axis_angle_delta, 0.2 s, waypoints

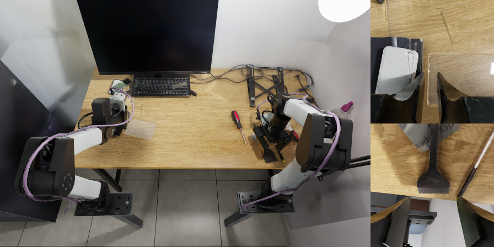R 203 -365 41, -11 -2 -99, 23 -97 -1, 69. L 354 268 56, 78 -21 -59, -25 -97 1, 18. Camera -150 19 828, 53 -2 -85, -2 -100 2

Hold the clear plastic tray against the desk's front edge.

right position: 0.0 0.0 0.1; rotation: 0.35 -0.46 -0.81 0.3; gripper: 6.9
left gripper: 1.7
